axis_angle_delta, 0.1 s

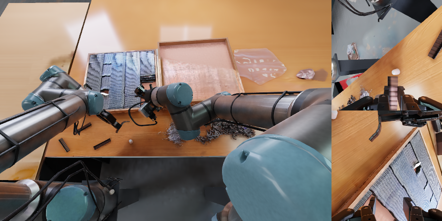R 418 142 105, 37 53 -76, 49 59 64, 48. L 296 243 92, -38 -60 -70, 37 60 -71, 18. Camera 48 24 787, 42 1 -91, -1 -100 -2

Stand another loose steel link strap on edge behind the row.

right position: 0.1 0.0 0.4; rotation: 0.35 -0.61 0.71 4.2; gripper: 4.8
left position: 0.0 0.0 0.0; rotation: -0.27 0.38 -0.88 0.1; gripper: 0.0
